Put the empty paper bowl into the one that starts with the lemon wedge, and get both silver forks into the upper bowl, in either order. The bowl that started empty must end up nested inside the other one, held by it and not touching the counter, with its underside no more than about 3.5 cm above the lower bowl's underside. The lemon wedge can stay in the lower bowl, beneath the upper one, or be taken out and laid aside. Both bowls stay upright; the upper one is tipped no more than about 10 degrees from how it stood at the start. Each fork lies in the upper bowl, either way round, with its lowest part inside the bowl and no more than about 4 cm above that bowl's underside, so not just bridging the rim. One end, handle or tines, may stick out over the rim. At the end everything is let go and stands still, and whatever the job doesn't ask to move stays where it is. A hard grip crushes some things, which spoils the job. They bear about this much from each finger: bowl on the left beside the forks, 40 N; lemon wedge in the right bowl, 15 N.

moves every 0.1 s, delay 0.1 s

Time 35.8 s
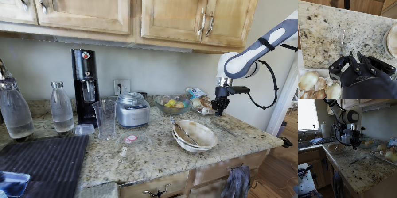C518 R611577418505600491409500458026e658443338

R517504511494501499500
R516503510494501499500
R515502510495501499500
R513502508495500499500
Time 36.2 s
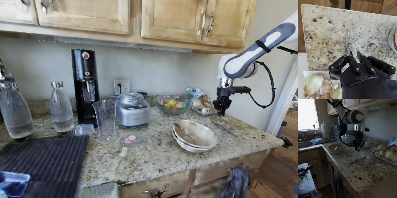C518 R617578421506599488408501462026e660445342

R511502506495500500500
R509502505496500500500
R508502505496500500500
R508501504496499500500
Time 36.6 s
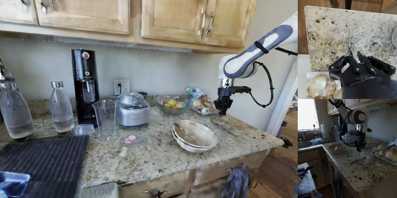C518 R620579424507599486407501464026e660447344

R508501504496499500500
R506501503496499500500
R504500501496499500500
R502500500497498501500
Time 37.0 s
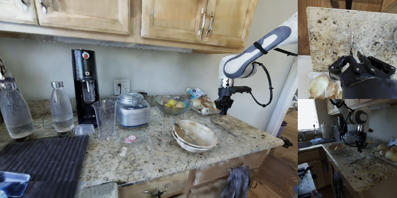C518 R622579425507598484406501465026e661448345

R501500499497498501500
R501500499497498501500
R501500499497498501500
hold
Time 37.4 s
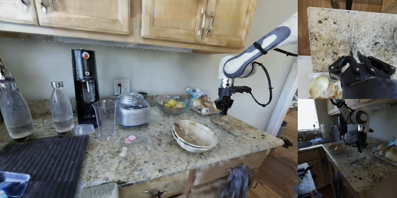C518 R623579425508598483407501464026e661448346

hold
R498500499
R497500499
R497499498
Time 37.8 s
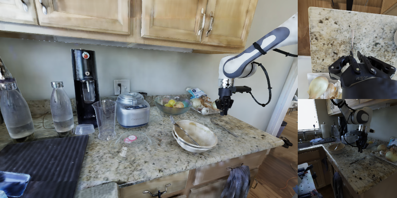C518 R623579425507598482407500463026e662448346

R498499499
R499499499
hold
hold
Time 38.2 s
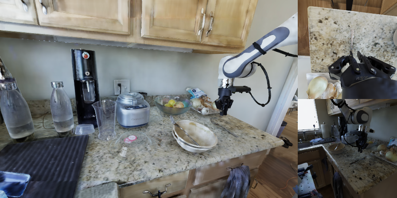C518 R623579425507598482407500463026e662449347

R500510498
R500520498
R501532497500501500500
R501539498
R502534500502502499500
R503531500503501498500
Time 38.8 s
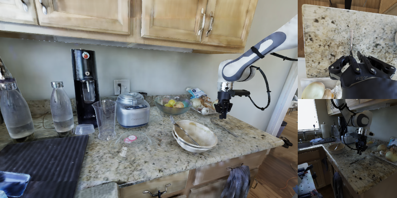C518 R622586424505598479407497464026e662451350

R503526500504501498500
R503520501504501498500
R503518500504501497500
R503517500504501497500
